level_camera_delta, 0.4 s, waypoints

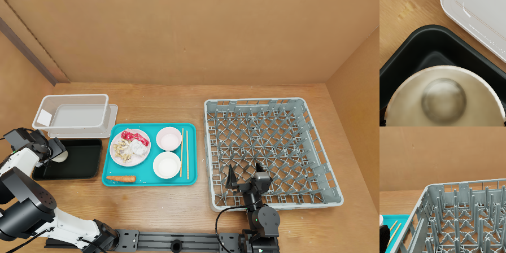R 193 647 184, -10 4 99, 99 11 9, 98. L -592 771 289, -33 86 40, 77 -1 64, 72. Camera 842, 0 88 47, 100 0 0

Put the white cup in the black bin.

R500500500 L499501499499500500525
